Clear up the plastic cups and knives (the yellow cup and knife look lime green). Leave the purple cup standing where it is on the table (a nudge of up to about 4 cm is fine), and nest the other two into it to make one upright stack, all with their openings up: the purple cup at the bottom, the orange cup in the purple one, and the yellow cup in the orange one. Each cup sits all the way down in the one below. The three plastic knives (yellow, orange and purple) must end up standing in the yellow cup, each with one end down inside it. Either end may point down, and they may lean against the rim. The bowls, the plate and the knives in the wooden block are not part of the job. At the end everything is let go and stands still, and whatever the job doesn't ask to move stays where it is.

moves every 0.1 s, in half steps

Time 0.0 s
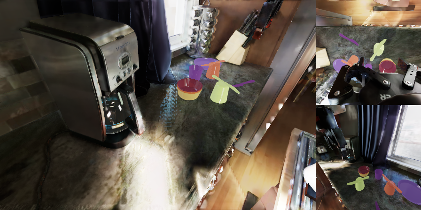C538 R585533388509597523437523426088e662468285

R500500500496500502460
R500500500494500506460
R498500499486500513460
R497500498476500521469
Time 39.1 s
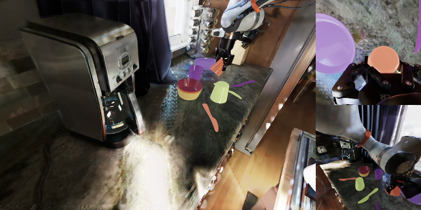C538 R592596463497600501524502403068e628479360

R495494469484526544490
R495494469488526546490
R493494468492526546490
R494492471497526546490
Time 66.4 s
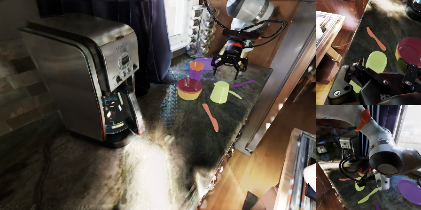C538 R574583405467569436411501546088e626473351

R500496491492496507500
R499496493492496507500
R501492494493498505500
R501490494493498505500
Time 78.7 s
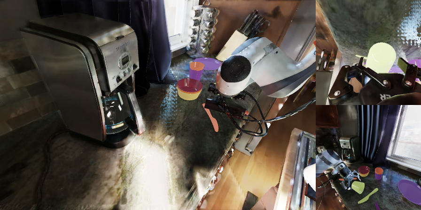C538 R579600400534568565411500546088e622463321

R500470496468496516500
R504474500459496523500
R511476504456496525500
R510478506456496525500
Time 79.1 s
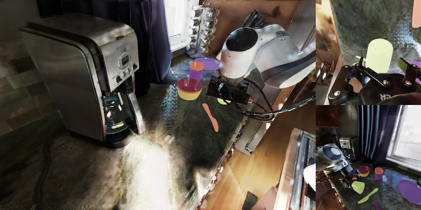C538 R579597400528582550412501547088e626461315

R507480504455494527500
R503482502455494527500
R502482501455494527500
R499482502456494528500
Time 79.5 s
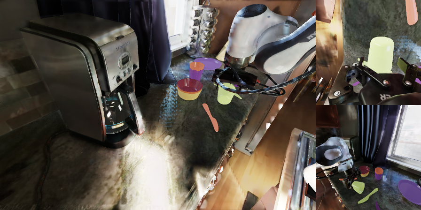C538 R581595400517595527412502547088e630461313

R496482507456494528500
R496482511456494528500
R500484512454496524500
R499486513454496524500
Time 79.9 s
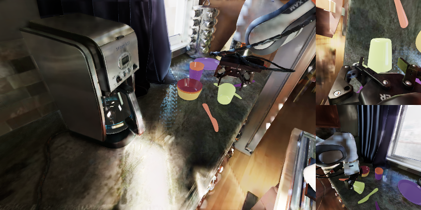C538 R581592400503600506411500546088e632461314

R498490515451496525500
R496494519451496525500
R495496520451496525500
R495498525451496525500
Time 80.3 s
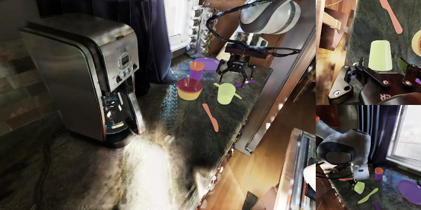C538 R582590400491598482411500545088e632462321

R497500526451498525500
R499504530451498525500
R503508532451500525500
R503512532457500524500
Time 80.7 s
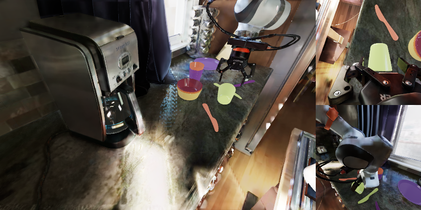C538 R581589400481590461411501545088e629464331

R502516529461500519500
R501520526473500515500
R502522522483500509500
R501522519490500506500
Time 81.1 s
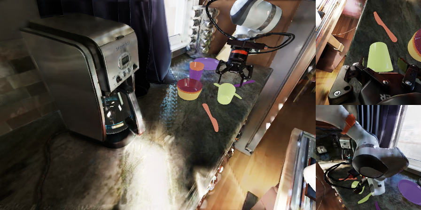C538 R581592402475581447410501544088e627468342

R503518515494500506500
R504514514
R505510515
R506506513
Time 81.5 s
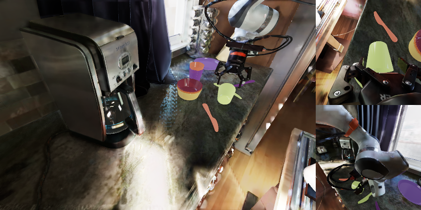C538 R581594402474580446410501544088e626469345

R507504516
R507504516
R508504514
R508504514
R508504514
R508504514
R508504514
R508504514
R507504511
R505504507
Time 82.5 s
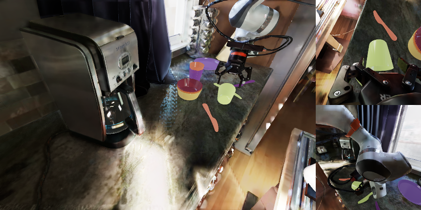C538 R582594403473580446410500545088e626470345

R502502504
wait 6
R500504500
R499508502
R501518503
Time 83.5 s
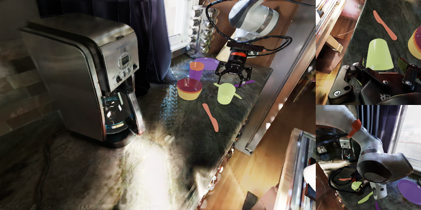C538 R582594404473579446410500545088e626470346

R501528505
R502538508
R501546510
R499542511
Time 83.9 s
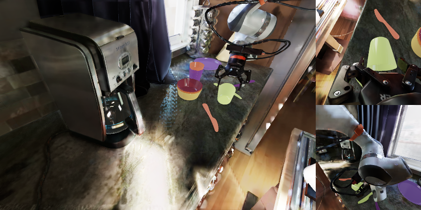C538 R582598403473578444410500544088e625472349

R499536511
R498526512
R498520512505500499500
R498514512505500499500
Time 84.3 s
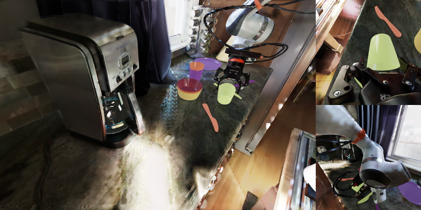C538 R582601403473578443410501544088e624473351

R499512511505500499500
R497512510505500499460
R498510508505500499460
R498510508505500499460
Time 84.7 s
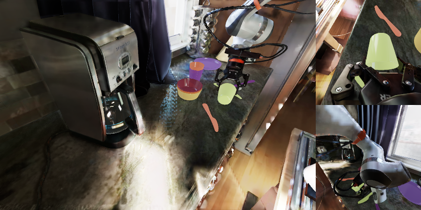C538 R582601403473578443410501544076e624473351

R498510508505500499460
R498510508505500499460
R498510508505500499460
R498510508505500499490
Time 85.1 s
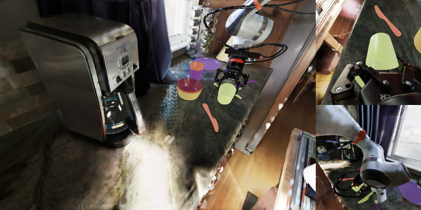C538 R582601404473578444410500544076e624473351

R499510506505500499490
R500510504
R501510503
R499498502
R500488500
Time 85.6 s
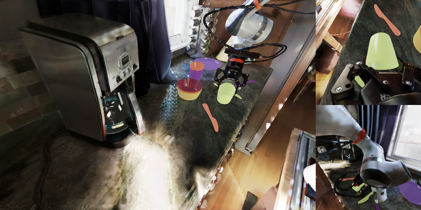C538 R582601405473579445410500544076e624473351

R496468507513502494490
R492448514520504489490
R485428522531508481490
R481414521539510476490
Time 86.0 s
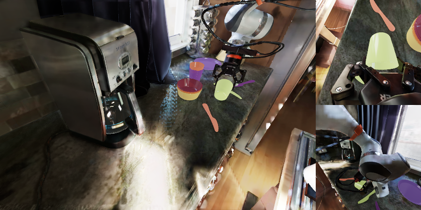C538 R579598411476586455411499545076e624471347

R478408522543512474490
R477408519544512472490
R481414521545512470490
R483420522545514470490
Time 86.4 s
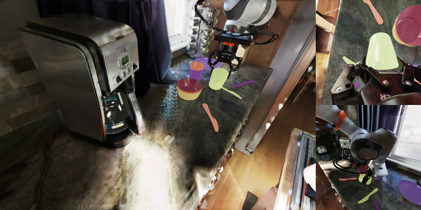C538 R573586418486596478413499549076e625466336

R484424528545514470490
R483428530545514470490
R484430532543516469490
R484430537543516469490
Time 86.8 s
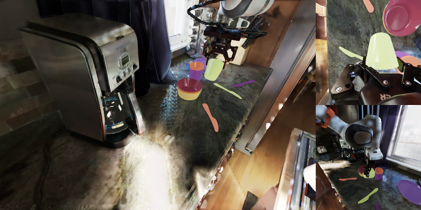C538 R569578424499600499415499552076e626464330

R481430542543516469490
R479428548543516469490
R479430553543516469490
R477432556543516469490
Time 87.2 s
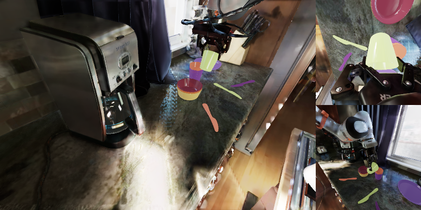C538 R564568431513597522417499556076e625464328

R477438561540516465490
R478442563540518463490
R479452564537518463490
R481462561532518468490
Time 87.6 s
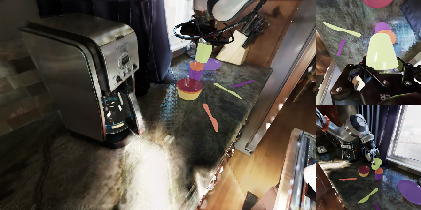C538 R557560440530585543419498559076e619466332

R487470555527518472490
R500476541518516480490
R506486533517514482490
R510492527517514482490
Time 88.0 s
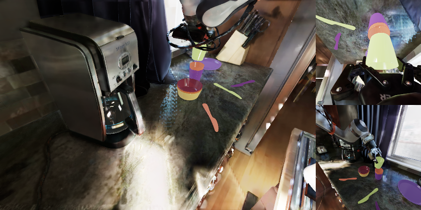C538 R554559446538578549421499562076e613469337

R512494523517512482490
R511496518516512484490
R513492514512512486490
R516492512511512488490
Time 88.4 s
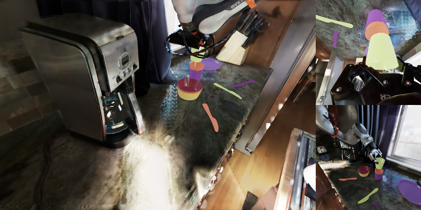C538 R552562447542574553422499563076e610471339

R519492511509510489490
R522490510509510489490
R523488508508510491490
R521486507507510492490
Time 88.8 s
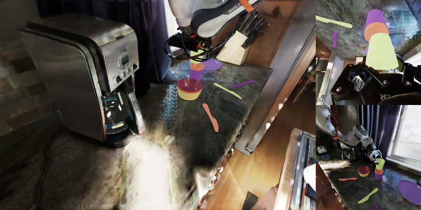C538 R552564448543572554422500563076e609472340

R522482506507508492490
R522480506507508492490
R522478506506508494490
R522480506506508494490
R522480506506508494490
R522480506506508494490
R522480506506508494490
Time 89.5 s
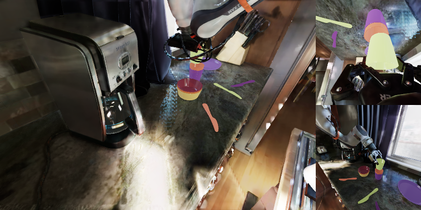C538 R552564448543572554423499563076e609472340

R522480506506508494490
R519482504504508493490
R513486501503506495490
R507492499
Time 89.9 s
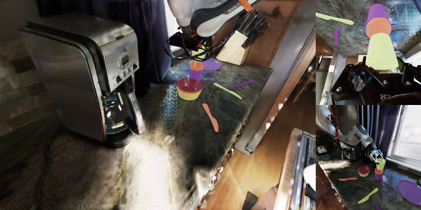C538 R554562449547570554425500566076e609472340

R503496499
R503498499
hold
R503498502
R503498502
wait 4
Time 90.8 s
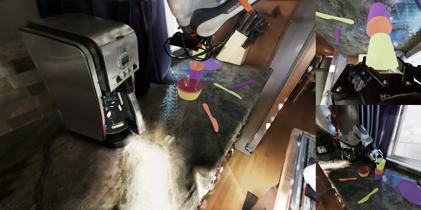C538 R555561449548569554425500566076e609472340

R498504499
R499508497
R499516495
R498524492498500499490
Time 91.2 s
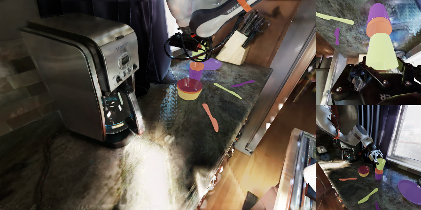C538 R555562448548569554425500566076e608473340

R498538492
R499548493
R500556496
R502560497
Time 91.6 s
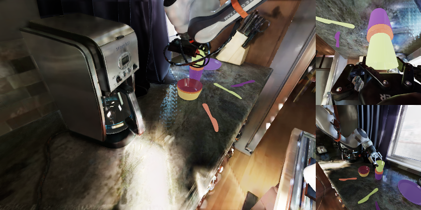C538 R554567448549569553426502567076e606474342

R501546498
R498542499
R497538498497496505490
R497536498499496506490
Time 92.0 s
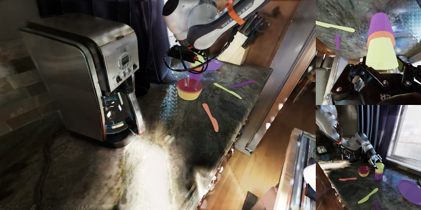C538 R555573448551568552426503568076e604476344

R497530498499496506490
R497530498500496504490
R498528496500496504490
R498528496500496504490
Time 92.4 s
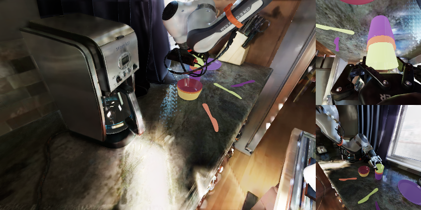C538 R555577448551568552426503568076e603477345

R498528496499496506490
R499526497499496506490
R499524497499496506490
R499518497499496506490
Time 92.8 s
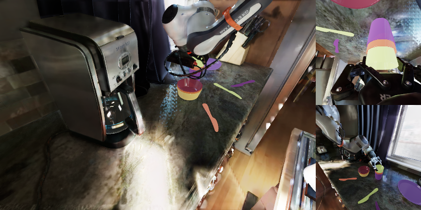C538 R555579448551568552427503568076e603478345

R498514496499496506490
R498510496499496506490
R498510496500496504490
R498510496500496504490
R498510496500496504490
R498510496499496506490
R499510497499496506490
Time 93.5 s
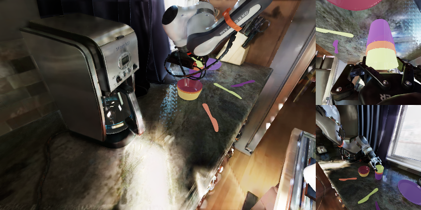C538 R554580448550569552426503567076e603478346

R502508497500496504490
R502506497
R500504496
R500504496
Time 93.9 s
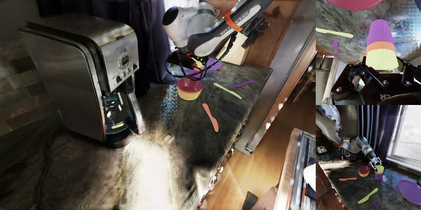C538 R554581448550569553426503567076e603478346

R500502496
R500502496
R500502496
R500502496
R500502496
R502502497
R505500496
